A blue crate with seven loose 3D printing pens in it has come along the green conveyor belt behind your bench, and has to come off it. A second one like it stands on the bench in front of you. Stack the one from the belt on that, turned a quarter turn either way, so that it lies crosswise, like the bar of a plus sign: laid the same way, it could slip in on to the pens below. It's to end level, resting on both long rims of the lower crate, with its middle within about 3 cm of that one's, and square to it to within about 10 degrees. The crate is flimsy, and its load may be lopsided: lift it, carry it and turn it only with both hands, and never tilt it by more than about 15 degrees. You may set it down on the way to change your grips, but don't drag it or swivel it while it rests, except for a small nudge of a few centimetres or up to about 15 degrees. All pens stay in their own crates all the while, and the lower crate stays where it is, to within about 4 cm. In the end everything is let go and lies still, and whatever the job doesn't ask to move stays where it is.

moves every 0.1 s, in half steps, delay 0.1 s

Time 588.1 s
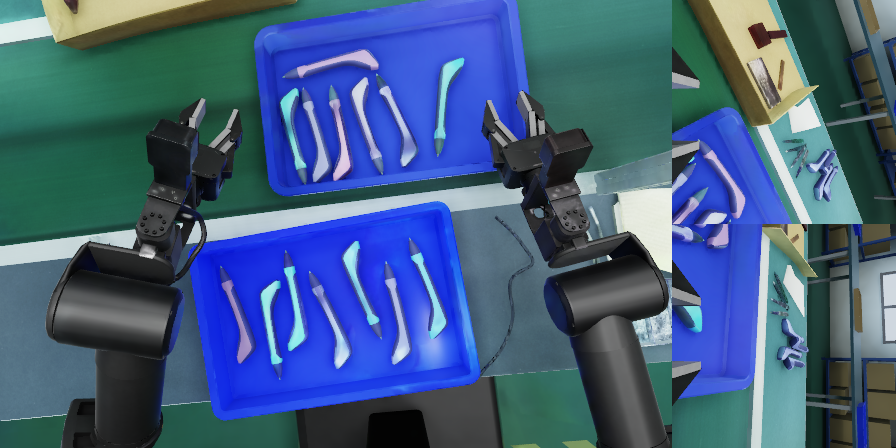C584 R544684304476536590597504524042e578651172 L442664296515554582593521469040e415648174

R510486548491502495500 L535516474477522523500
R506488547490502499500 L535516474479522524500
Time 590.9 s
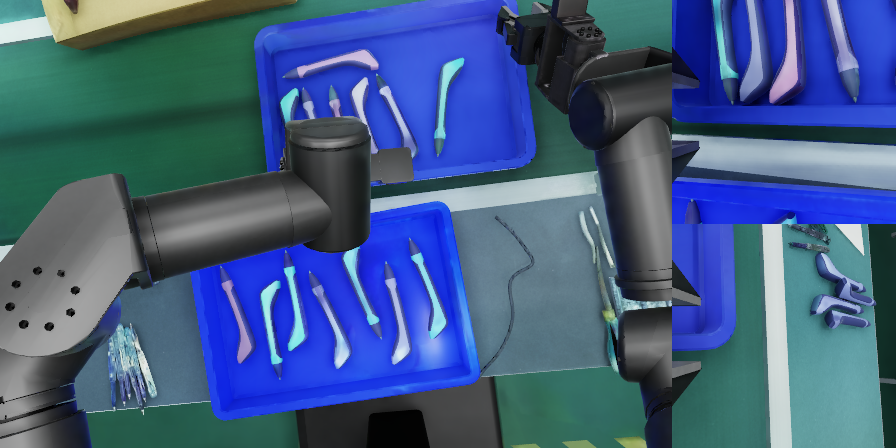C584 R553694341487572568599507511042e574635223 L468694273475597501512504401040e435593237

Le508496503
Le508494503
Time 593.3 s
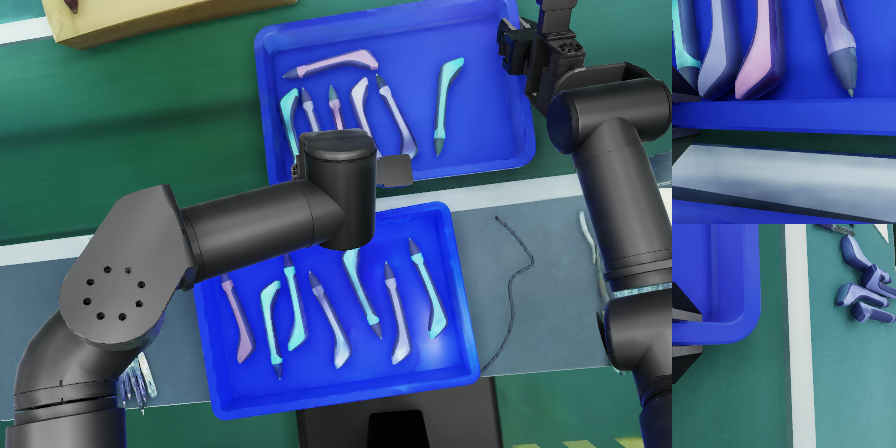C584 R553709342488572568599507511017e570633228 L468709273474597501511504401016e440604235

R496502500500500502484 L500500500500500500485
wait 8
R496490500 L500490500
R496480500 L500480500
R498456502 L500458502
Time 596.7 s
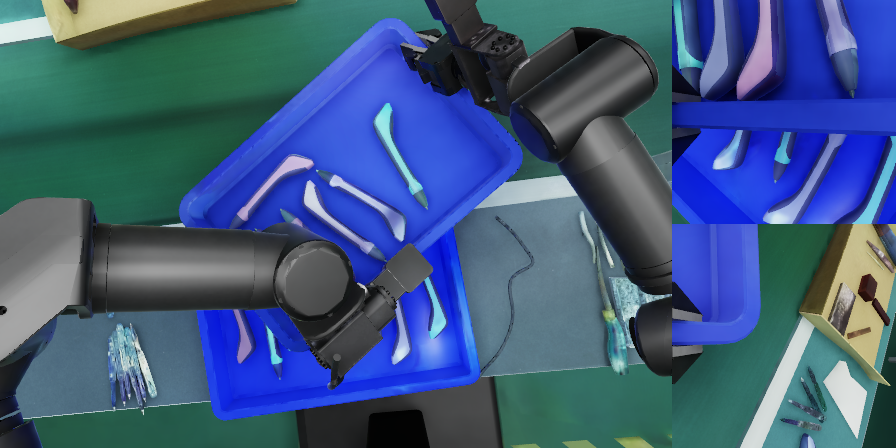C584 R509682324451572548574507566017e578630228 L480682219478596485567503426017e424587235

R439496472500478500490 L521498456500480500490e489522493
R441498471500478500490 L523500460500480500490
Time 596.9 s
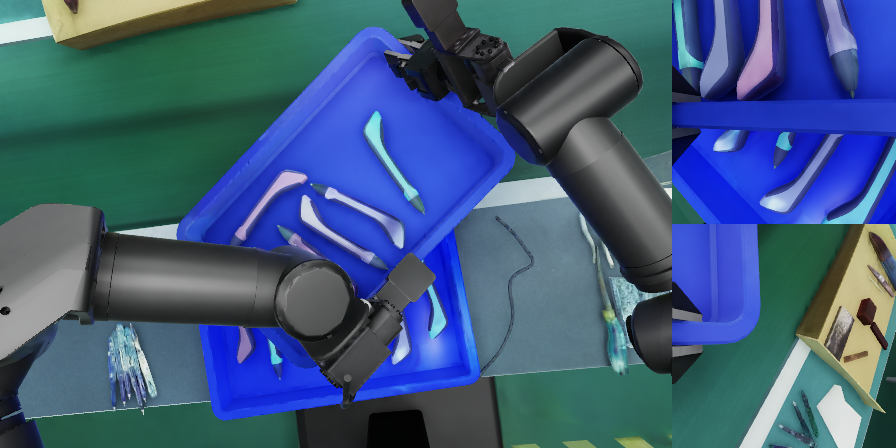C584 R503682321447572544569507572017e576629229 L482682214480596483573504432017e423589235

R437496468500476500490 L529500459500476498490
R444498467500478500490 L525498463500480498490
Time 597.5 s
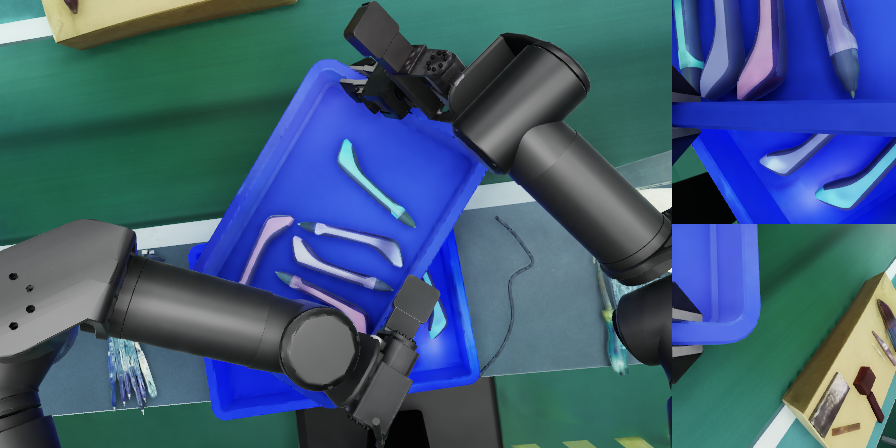C584 R486681311438572531550507586017e572628232 L490682202484597479587503450017e423596234

R441498459500476500490 L532498472500478500490
R448500462500478500490 L529498475500480500490
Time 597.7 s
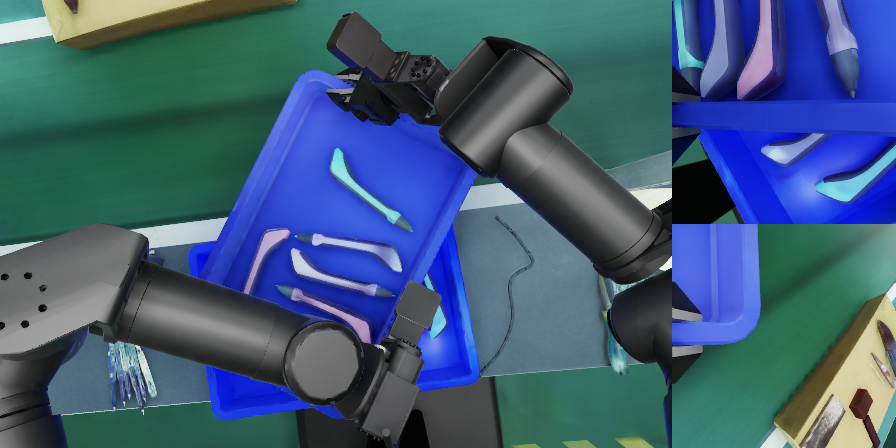C584 R480681308436572526544507590017e570627233 L493682199486596478590503457017e424598233

R448500460500478500490 L531498478500480500490
R445498453500476500490 L533498478502476500490
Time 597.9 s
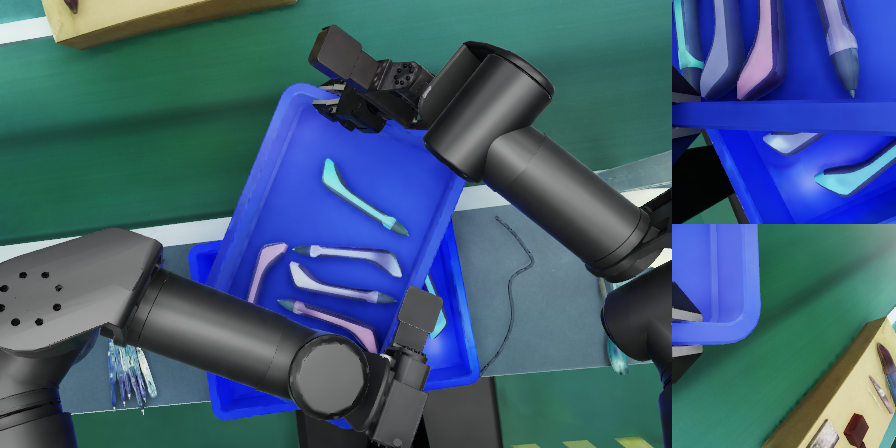C584 R475681304434572521537507593017e568627234 L496682197487596477593503464017e426601233

R449500458500478500490 L528496481500480500490
R451500456500478500490 L530498484500480500490
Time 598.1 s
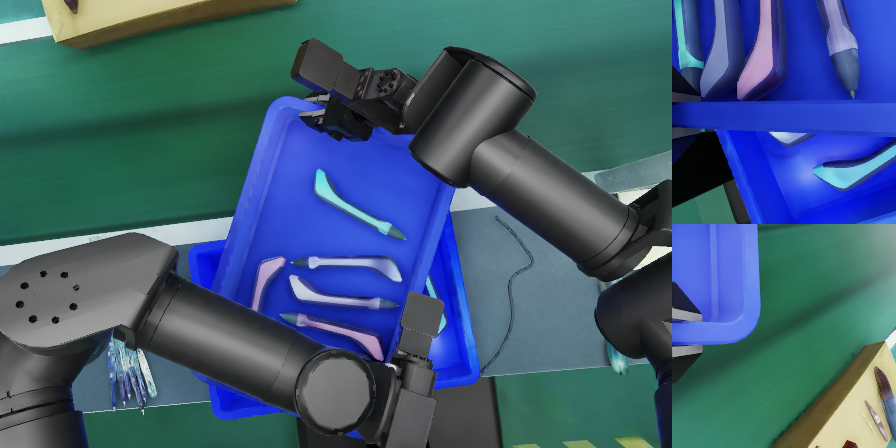C584 R470681300432572516529507595017e566626234 L499682194489597476596504472017e427603233

R447500451498476500490 L534498486500476500490
R453502454498478500490 L530498485500480500490
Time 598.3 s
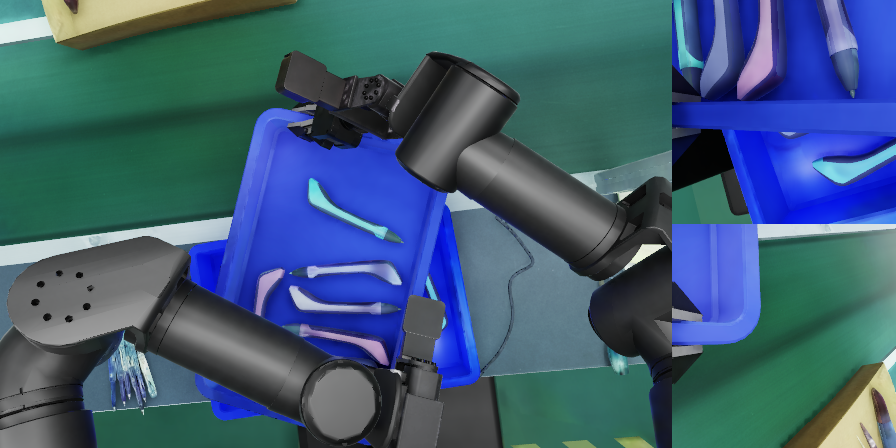C584 R465681295431572510522507597017e564626235 L502682193491597475598503479017e429606232

R455500452500478500490 L529498489500480500490
R452502446500476500490 L533498490500478500490
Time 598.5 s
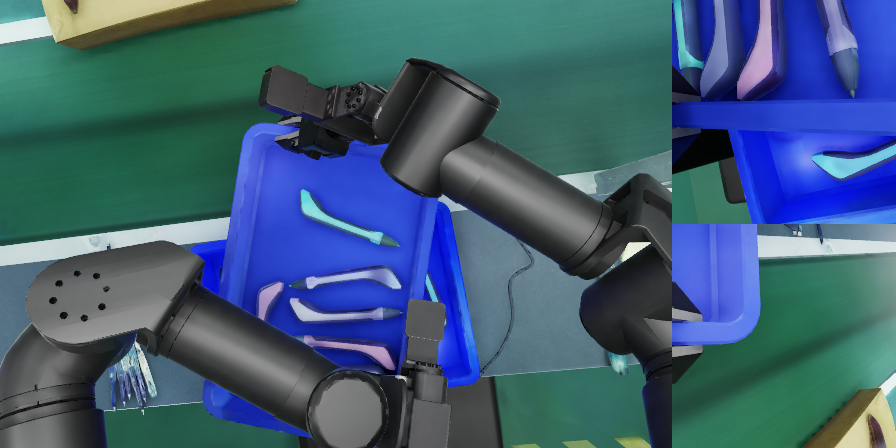C584 R460681291431572505514507599017e561625236 L505682191493596475599503486017e431608232

R459502453500480500490 L527498493500480500490
R462506451500480500490 L527504495502480500490e516532488
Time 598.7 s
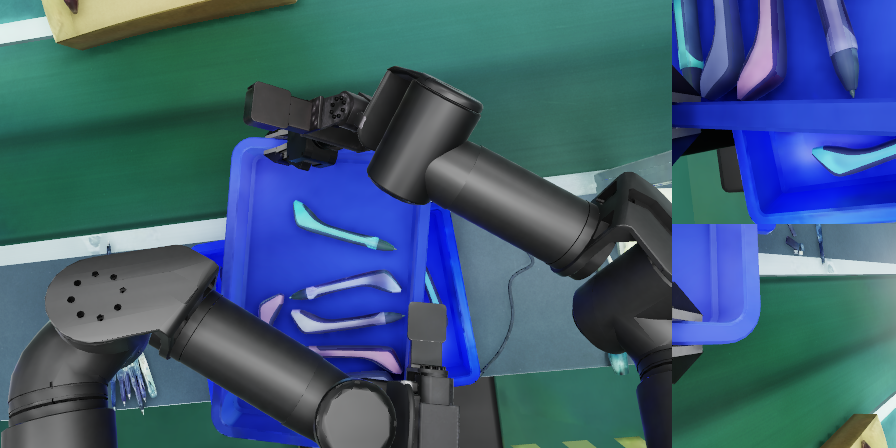C584 R456681286430572500507507600017e559625236 L509682190495596474600504494017e433611231

R460508449500478500490 L531506498502480500490e516534486
R469510458498482500490 L525506497500484500490
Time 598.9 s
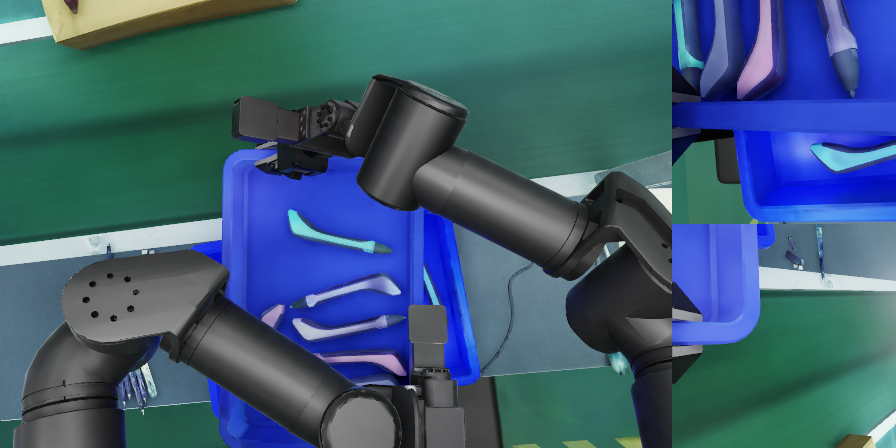C584 R452682281430572495500506600017e557625236 L511683190497597474600504501017e435614230

R476512467498486500490 L518508500500486500490
R480512469500486500490e485490506 L516510502500488500490
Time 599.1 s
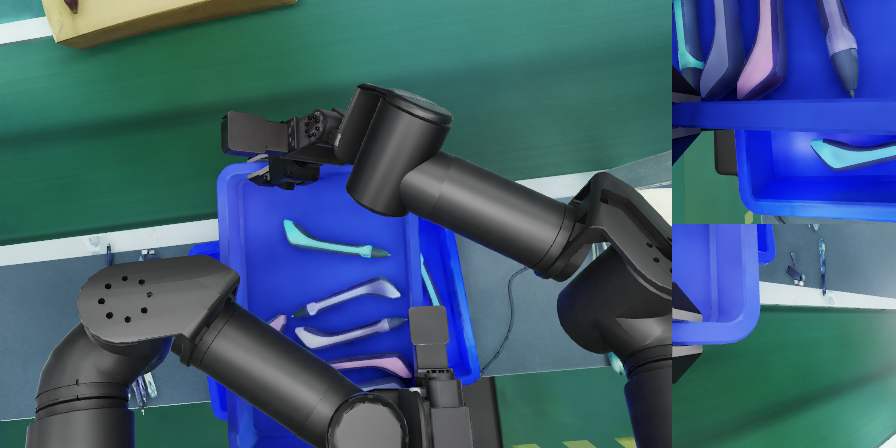C584 R449683278431572491494507600017e555625236 L513684189498597474600504507017e436616229

R481512472500488498490e489490507 L516510502500490500490
R487508478500490498490 L514508504500492500490
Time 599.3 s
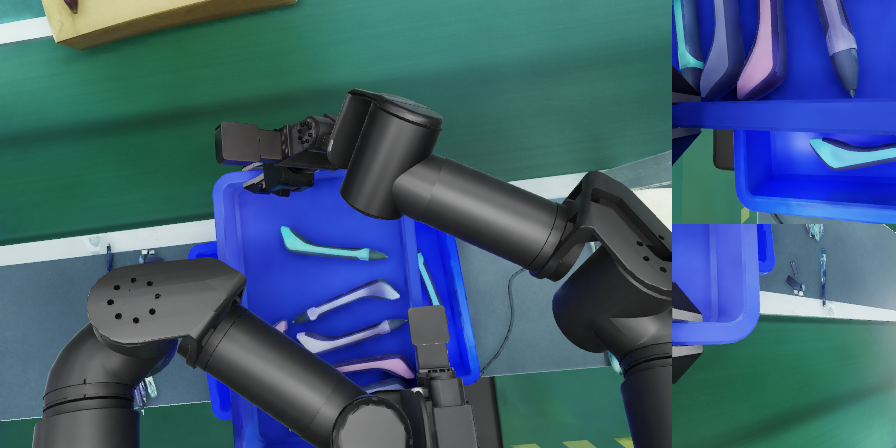C584 R447684275431572488490507599017e554624237 L515685189499597474599504511017e437618228

R488508480500492500490 L510508503500492500490
R492508483500494500490 L508508503500494500490
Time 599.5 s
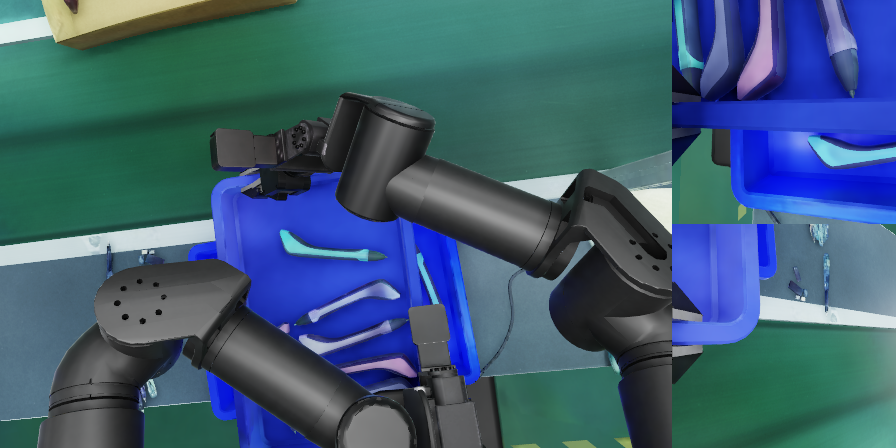C584 R446685273432572486487507599017e553624237 L516686189500597474599504513017e438619228

R492508485498494500490 L506506503
R492508485498494500490 L506508501500496500490
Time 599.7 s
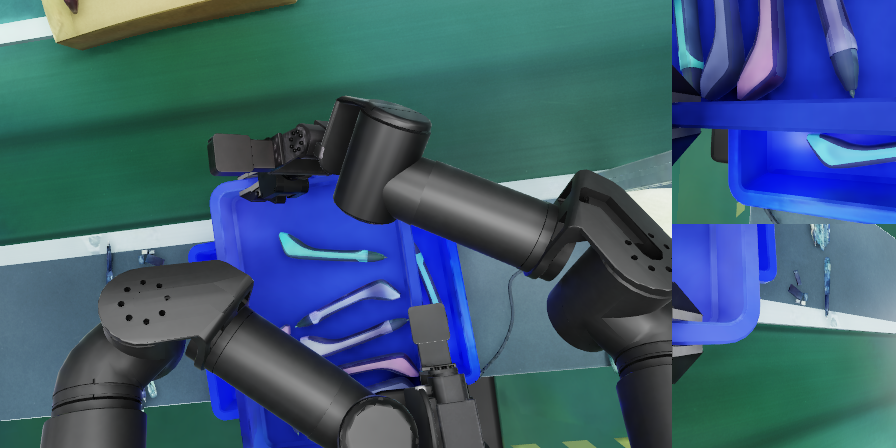C584 R445686272432572485486506599017e552624237 L517686189500597474599504515017e438620227

R492508485 L504506500
R495506487 L502506500500496500490
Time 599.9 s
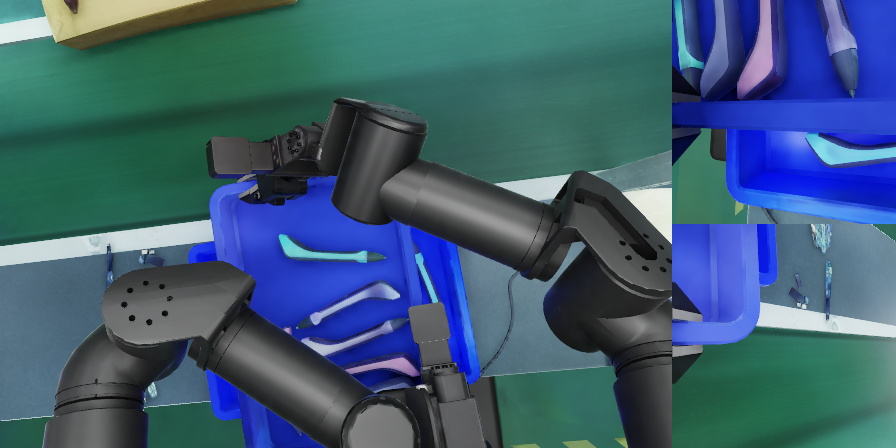C584 R444686271433572484484507599017e551624237 L517687189501597474599504516017e439620227

R495506489500496502490e497494506 L502508502
R497506494e499492506 L502506502
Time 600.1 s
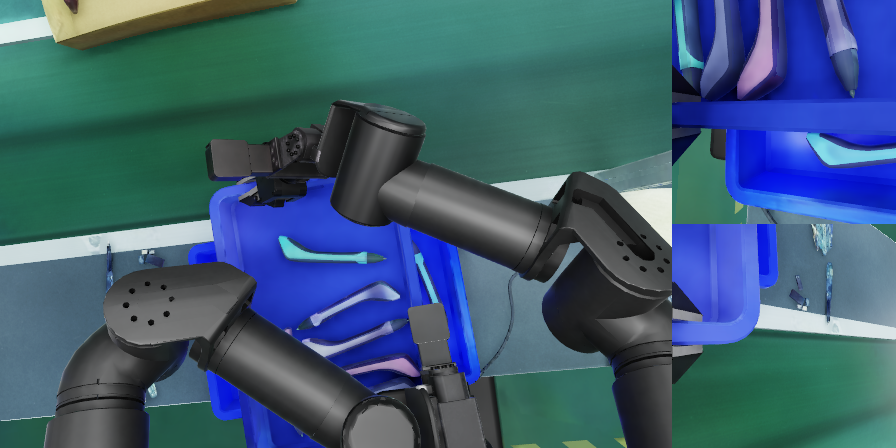C584 R444687270433572484483507598017e551624237 L518688189501596474598504517017e439621227

L502502504
hold
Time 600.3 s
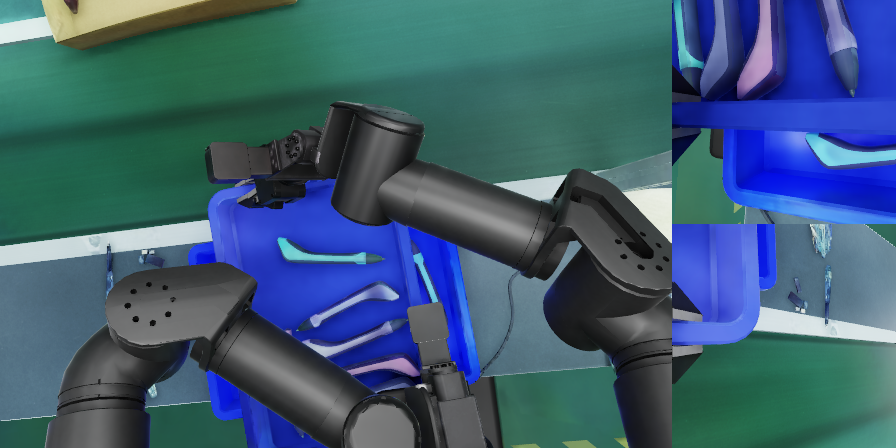C584 R444687270432572483483507598017e551623237 L518688189501596474598503518017e439621226

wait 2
R500504498 L500502502
R500508498 L500506502
R500508496 L500508502
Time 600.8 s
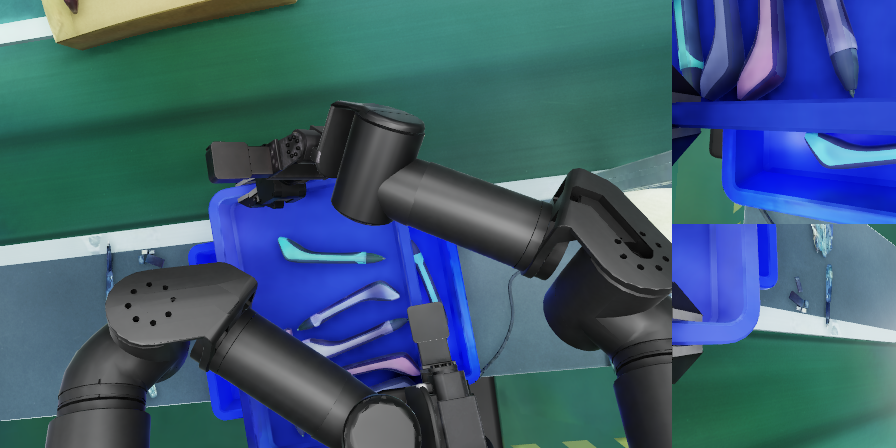C584 R444688270432572483483506598017e551623237 L518689190501597474598503518017e439621226

R500508496 L500506500
R500508496 L500506500
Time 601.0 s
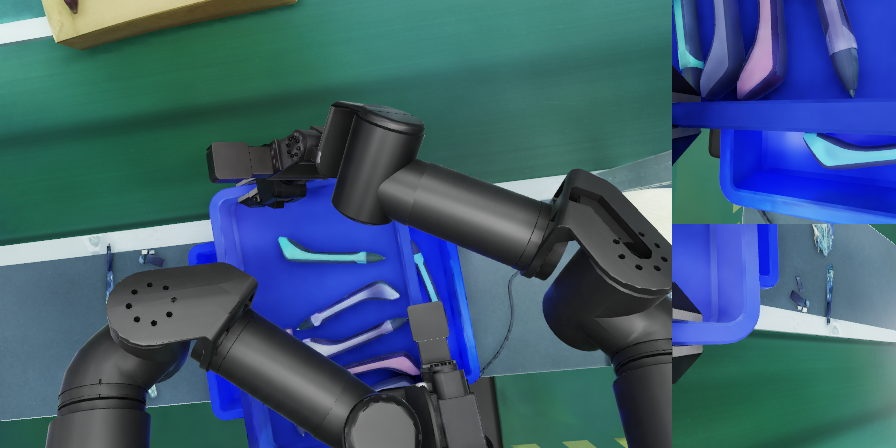C584 R444688270432572483483506598017e551623237 L518689190501597474598503518016e439621226

R500510496 L500506500
R500510496 L500508500
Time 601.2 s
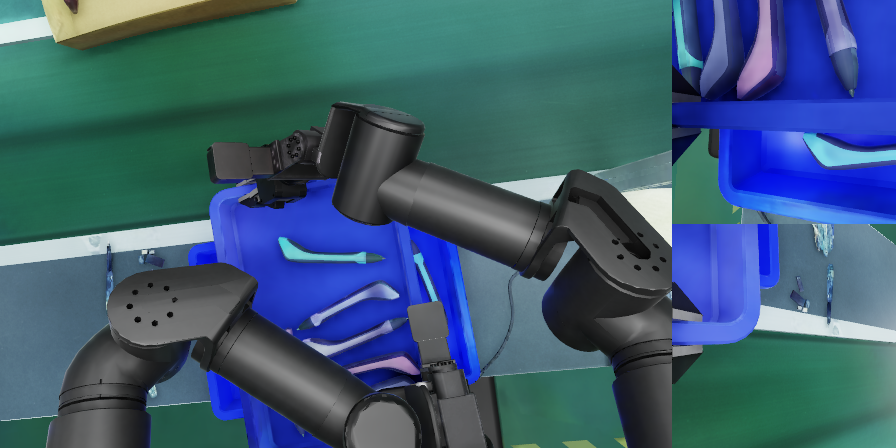C584 R444689270432572483483506598017e551623237 L518689190501597474598503518016e439621226

R500510496 L498510500
R500500500 L500500500
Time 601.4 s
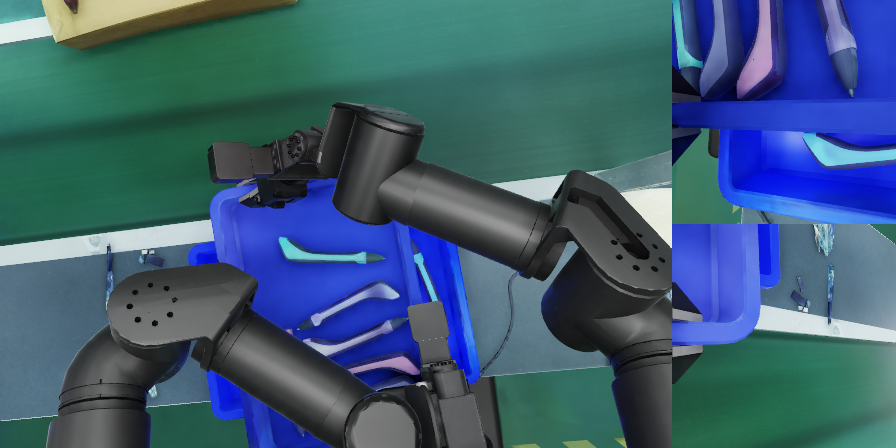C584 R444689270432571483482507598017e550623237 L518690190501597474598503518016e439621226

hold
L500500500
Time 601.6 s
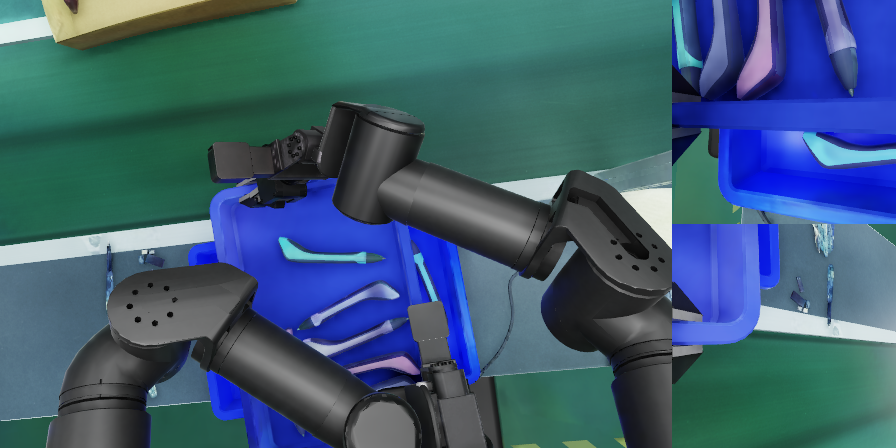C584 R444689270432571483482507598017e550623237 L518690190501597474598503518016e439621226

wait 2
R500502500500500500528 L500500500500500500529
R500502500500500500528 L500500500500500500529
R500500500500500500523 L500500500500500500523
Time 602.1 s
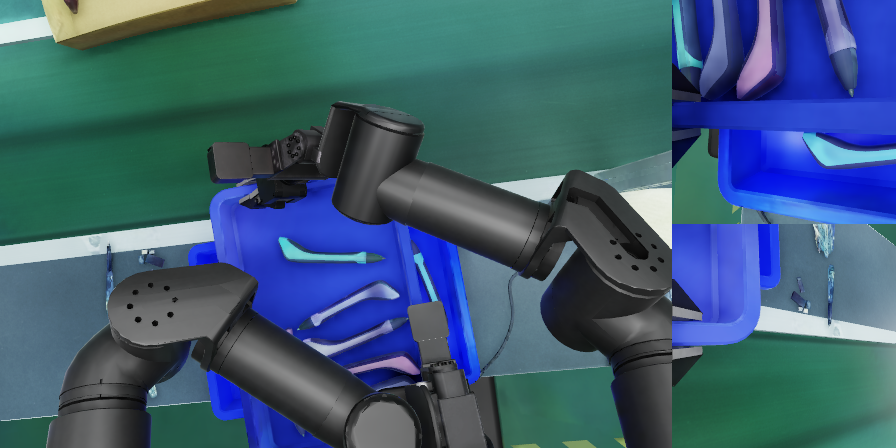C584 R444689270432572483482507598029e550623237 L518690190501597474598503518029e439621226

R500500502500500500506 L500500500500500500507
hold
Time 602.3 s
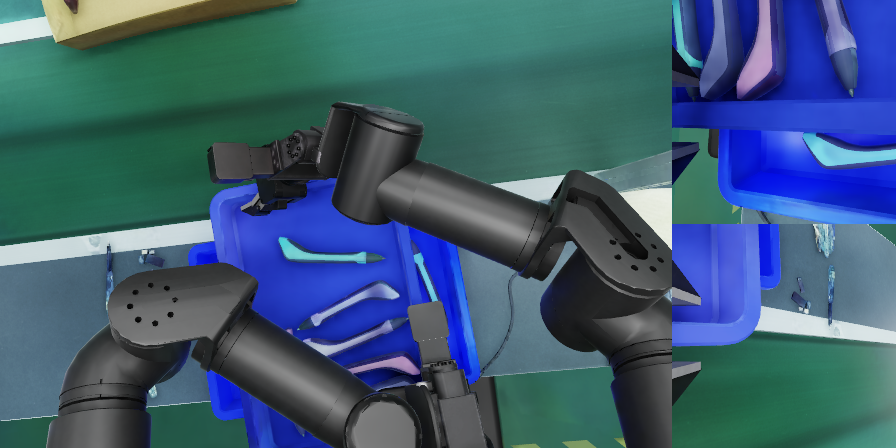C584 R444689270432572482482507598043e550623237 L518690190501597474598504518043e439621226

hold
hold
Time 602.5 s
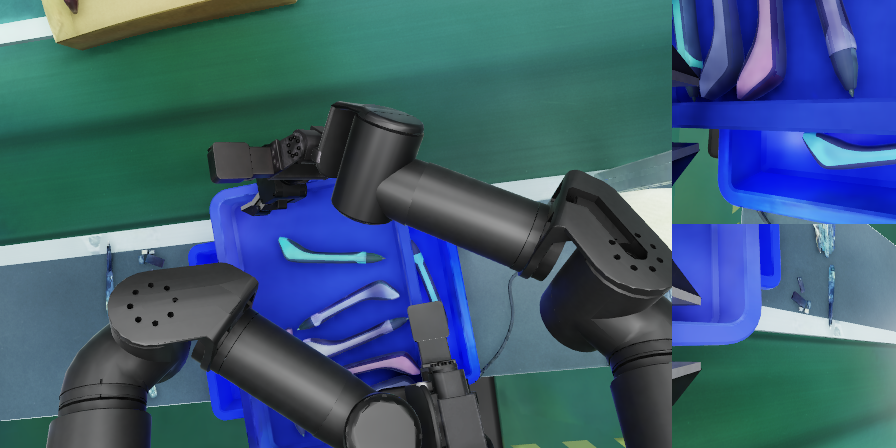C584 R444689270432572482482507598043e550623237 L518690190501597474598504518044e439621226

R500480500 L500480502
R500460500 L499460506
R500426504 L491426511
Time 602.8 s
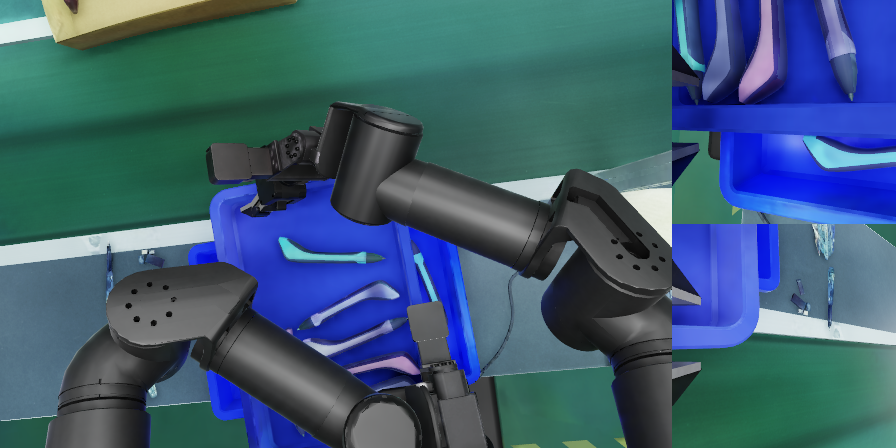C584 R444687269433572482482508598043e551623238 L518687190500596474598504518044e439620227

R501402506 L480406514
R499412508 L474418513
